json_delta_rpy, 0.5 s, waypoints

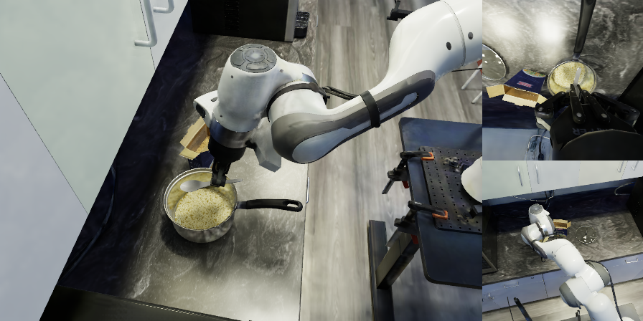R 748 228 170, 22 1 -98, -1 100 0, 10. Camera 638 706 859, 7 -62 -78, -99 -12 0

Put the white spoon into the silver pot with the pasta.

{"arm": {"position": {"x": 24.8, "y": 2.1, "z": -12.5}, "rotation": {"roll": -0.4, "pitch": 0.6, "yaw": 0.0}, "grip": 0.00}}
